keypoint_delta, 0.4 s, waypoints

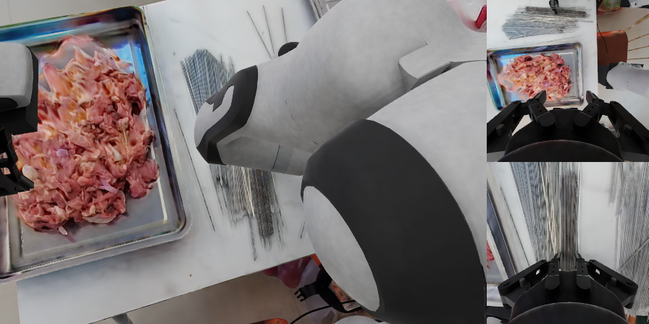R 28 809 342, -15 99 -3, 98 15 13, 26. L -297 533 232, 2 100 0, 16 0 -99, 85. Camera 845, -1 92 38, 100 1 0

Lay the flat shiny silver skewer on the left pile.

R498511501503500502495499501
